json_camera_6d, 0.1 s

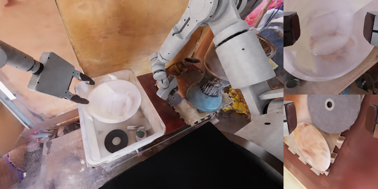R 249 4 1021, 35 22 91, -62 78 5, 101. L -304 -13 699, 22 28 93, 23 -94 23, 101. Base. Head -29 48. Camera 896, 0 -67 -75
{"right": {"position": [0.249, 0.004, 1.021], "rotation": [0.701, 0.580, -0.415, -0.620, 0.783, 0.047], "gripper": 0.101}, "left": {"position": [-0.304, -0.013, 0.699], "rotation": [-0.947, -0.164, 0.275, 0.231, -0.945, 0.232], "gripper": 0.101}, "base": [0.000, 0.000, 0.000], "head": [-0.505, 0.838]}

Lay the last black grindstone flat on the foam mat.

{"right": {"position": [0.209, -0.027, 0.994], "rotation": [0.542, 0.750, -0.378, -0.770, 0.624, 0.134], "gripper": 0.101}, "left": {"position": [-0.304, -0.013, 0.699], "rotation": [-0.948, -0.164, 0.274, 0.231, -0.945, 0.232], "gripper": 0.101}, "base": [0.000, 0.000, 0.000], "head": [-0.503, 0.840]}
